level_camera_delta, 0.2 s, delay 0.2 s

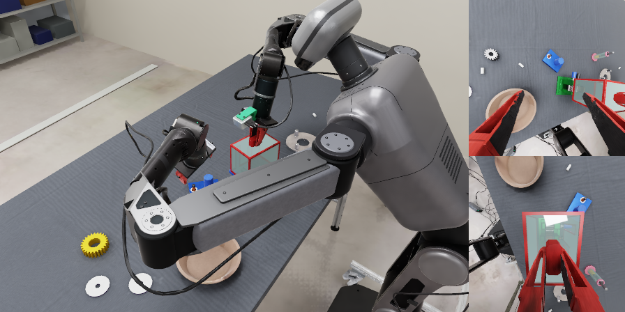R 64 663 907, -19 97 -16, -64 0 77, 20. L -101 656 768, -4 85 52, 66 -37 66, 90. Camera 906, 0 63 78, 100 0 0

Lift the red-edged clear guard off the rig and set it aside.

R464493542487520497480 L500500500
